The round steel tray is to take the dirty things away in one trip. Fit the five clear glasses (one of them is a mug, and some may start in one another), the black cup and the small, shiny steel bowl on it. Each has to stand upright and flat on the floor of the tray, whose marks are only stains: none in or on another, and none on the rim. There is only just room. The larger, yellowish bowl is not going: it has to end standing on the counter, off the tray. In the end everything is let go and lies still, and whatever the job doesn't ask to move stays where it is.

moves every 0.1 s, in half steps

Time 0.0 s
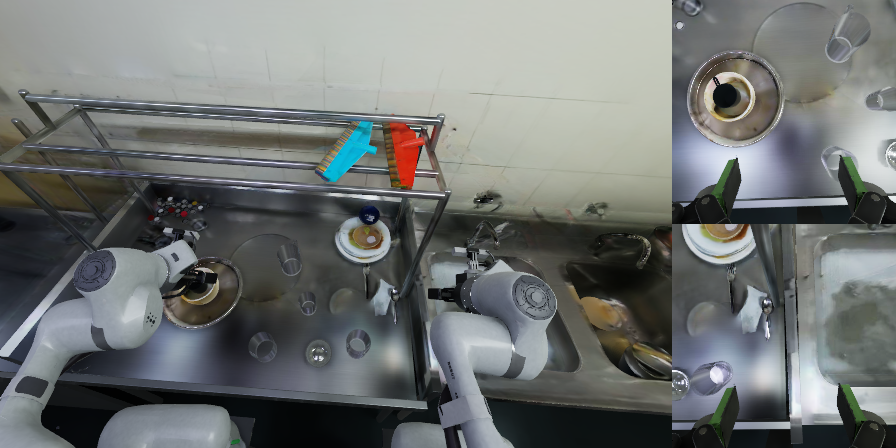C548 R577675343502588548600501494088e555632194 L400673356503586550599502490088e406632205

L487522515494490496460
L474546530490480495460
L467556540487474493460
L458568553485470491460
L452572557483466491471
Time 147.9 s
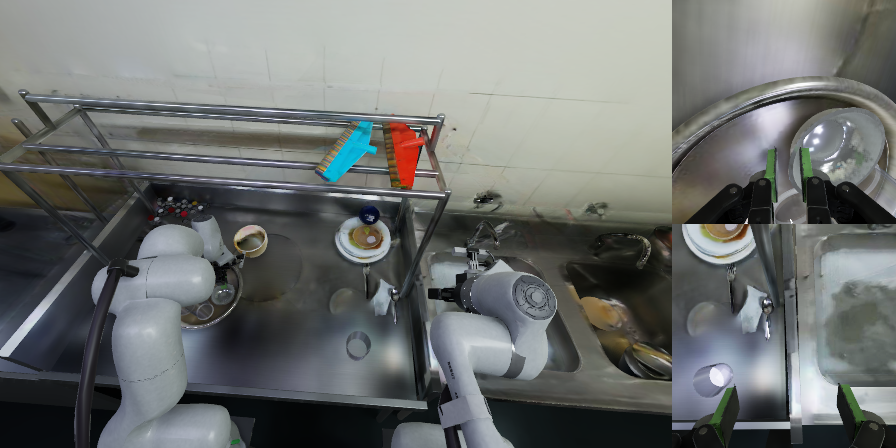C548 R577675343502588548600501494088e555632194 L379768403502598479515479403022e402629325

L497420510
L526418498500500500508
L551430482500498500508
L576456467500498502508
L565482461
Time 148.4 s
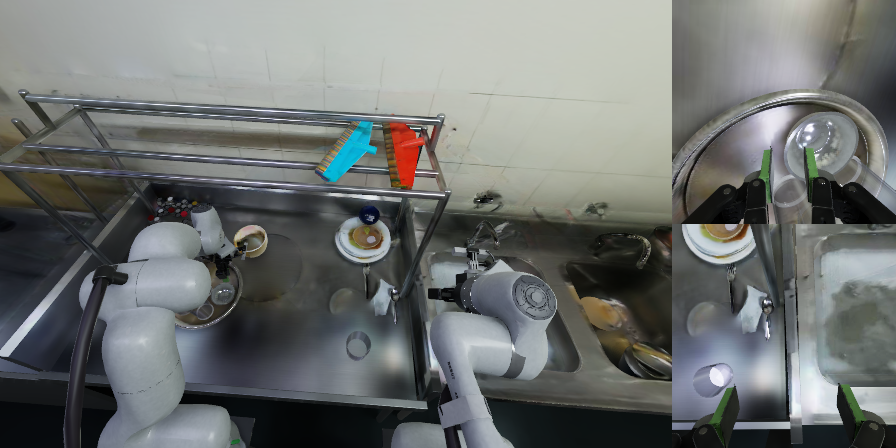C548 R577675343502588548600501494088e555632194 L386756404504598481516481403030e404624319

L567490455500500504500
L567492455
L573490453504500504500
L555490462
L559490460504500504500
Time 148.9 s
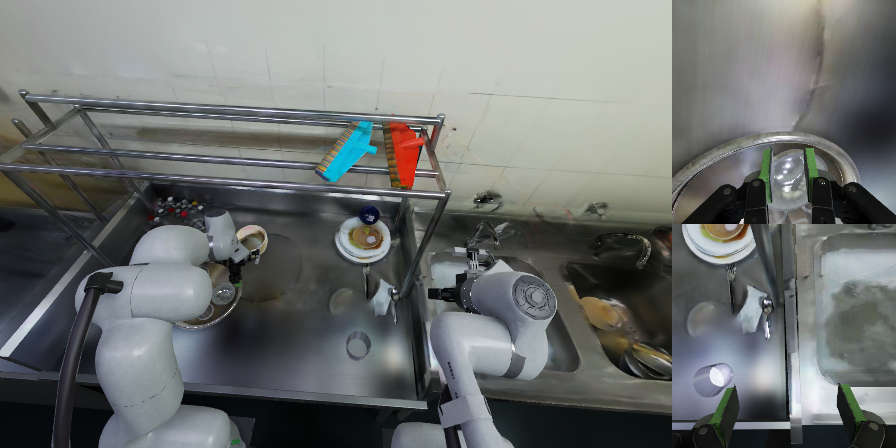C548 R577675343502588548600501494088e555632194 L400754398504598482517481403030e408619314

L563488460504500504500
L573490455506498504500
L558492464504500504500
L559492462506500504500
L561492460506500504500
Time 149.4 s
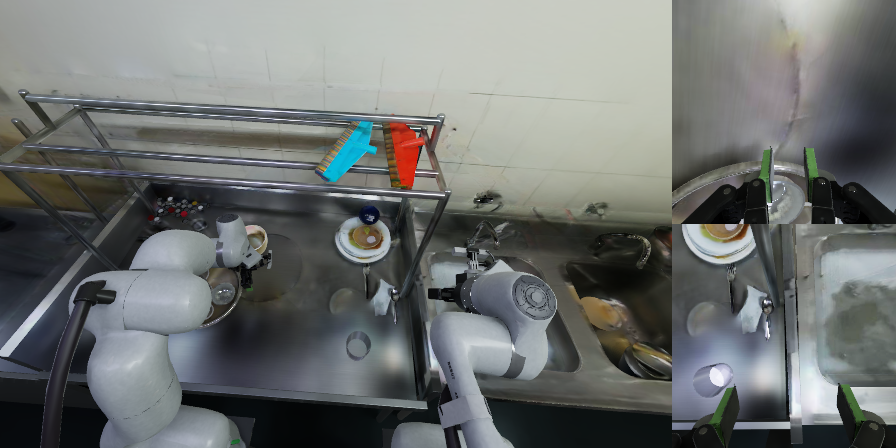C548 R577675343502588548600501494088e555632194 L413753392504599484519483403030e411615308

L571492457506498504500
L556492464504500504500
L560490464504500504500
L564490463506500504500
L573492459506498504500
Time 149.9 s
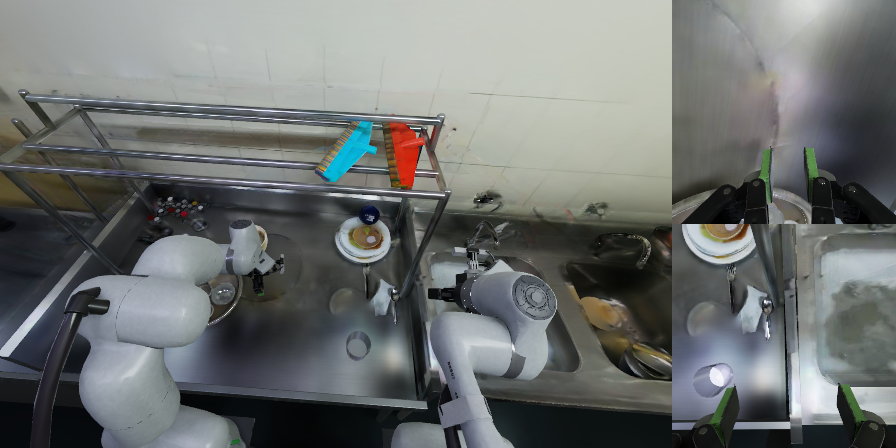C548 R577675343502588548600501494088e555632194 L426752386504599486520486403030e413613303

L558494466506500504500
L560492464506500504500
L562490464506500504500
L571490461506498504500
L556492468506500504500
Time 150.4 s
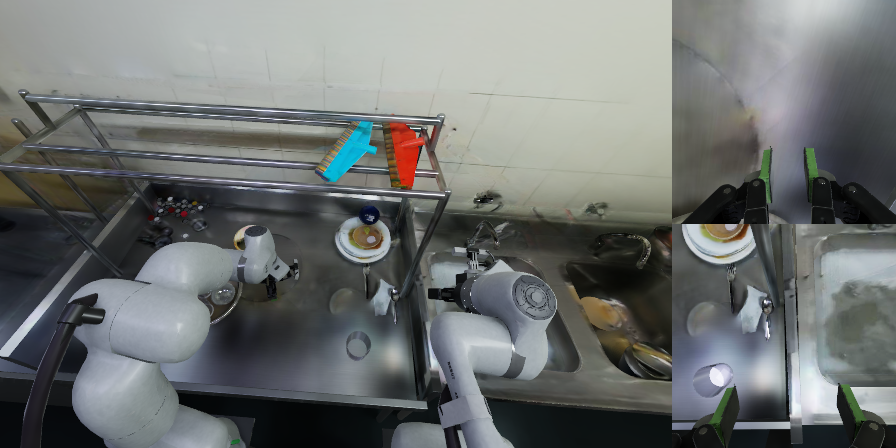C548 R577675343502588548600501494088e555632194 L440751380504599488522488403030e416611298

L560492468506500504500
L562492466506500504500
L572490463508500503500
L554492470506500504500
L558490468506500504500
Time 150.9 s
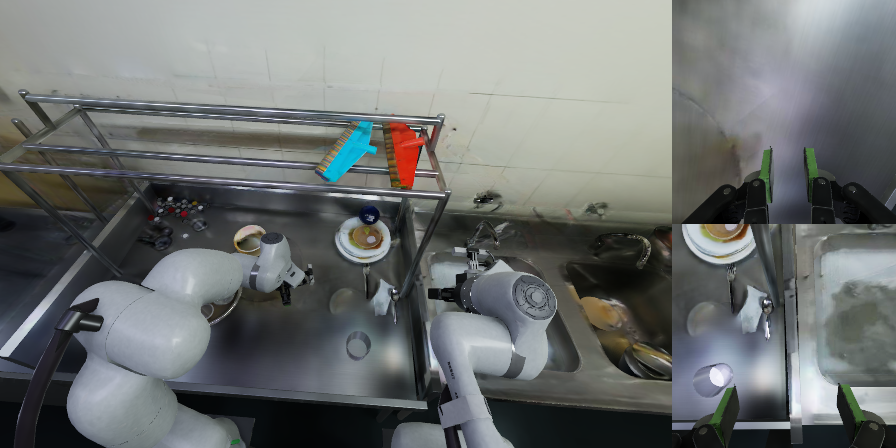C548 R577675343502588548600501494088e555632194 L453749374504599491524490403030e418610294

L560490468506500504500
L572490465508500503500
L554492472508502503500
L558490470508502503500
L558490470508500503500
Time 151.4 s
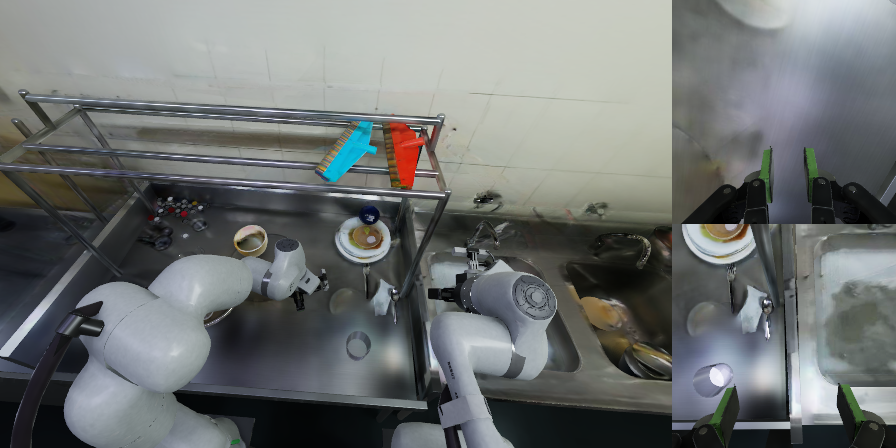C548 R577675343502588548600501494088e555632194 L465748369504600493525492403030e420609292

L568488467508500503500
L552490474506502506500
L556492474508502505500
L560492476508502505500
L570490473510500505500
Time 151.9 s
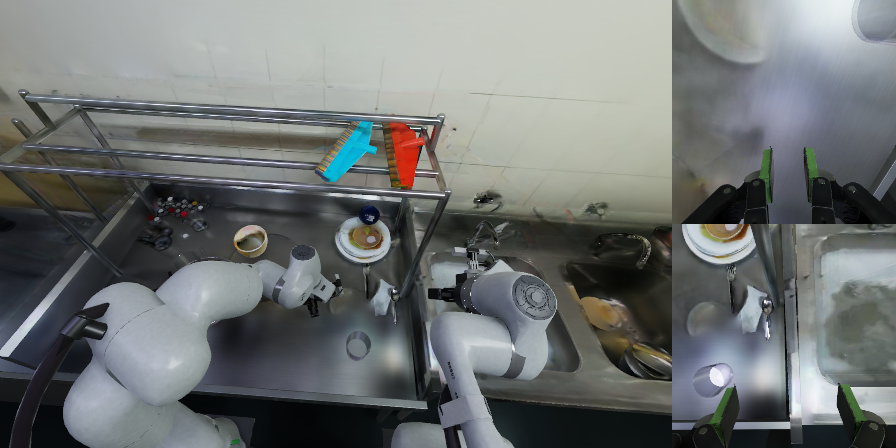C548 R577675343502588548600501494088e555632194 L479747362504600495527494404030e423609290

L555492480508502505500
L561492482508502503500
L567494483508502503500
L577494483510500503500
L563498488508502505500
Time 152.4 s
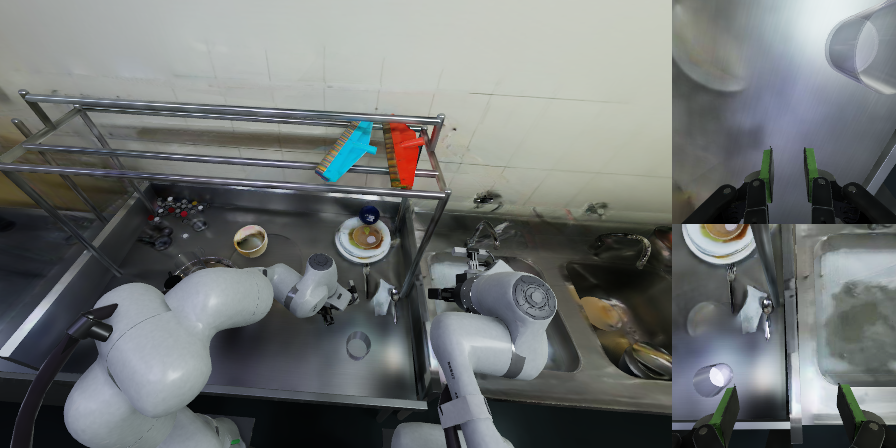C548 R577675343502588548600501494088e555632194 L491745356504600498528497404030e425609288

L567506487508502505500
L573512487506502504500
L581518486506500504500
L570520493506502504500
L566526495506502504500
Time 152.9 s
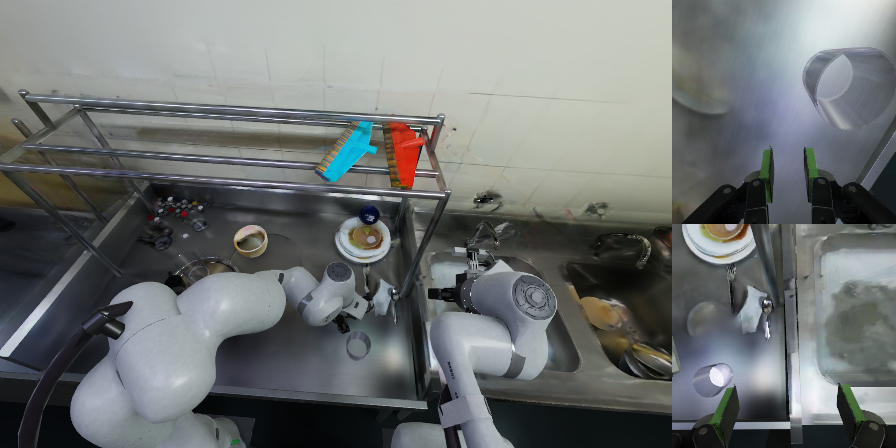C548 R577675343502588548600501494088e555632194 L503745350503600501530500405030e429610288

L556528500506502504500
L552528502506502504500
L548526503504502504500
L542524503504502504500
L536522505504504504500
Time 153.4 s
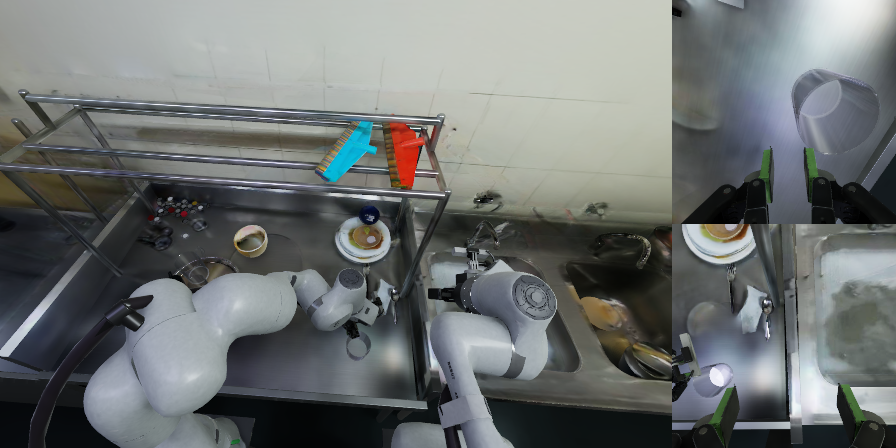C548 R577675343502588548600501494088e555632194 L510747348503600502531501405030e432612290

L533520508506504504500
L531518508506504504500
L531518508504502502500
L530518506
L525518508
